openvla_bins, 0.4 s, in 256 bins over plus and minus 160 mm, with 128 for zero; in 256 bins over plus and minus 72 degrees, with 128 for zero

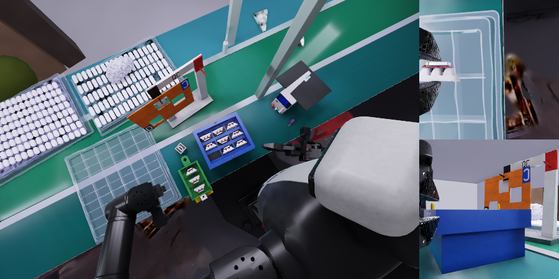R 275 32 823, -99 -15 3, 0 19 98, 20. L -260 266 841, -13 25 96, -89 40 -22, 26. Camera 927, 0 -19 -98

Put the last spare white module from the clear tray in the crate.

128 128 128 128 128 128 56 128 125 115 128 128 128 0
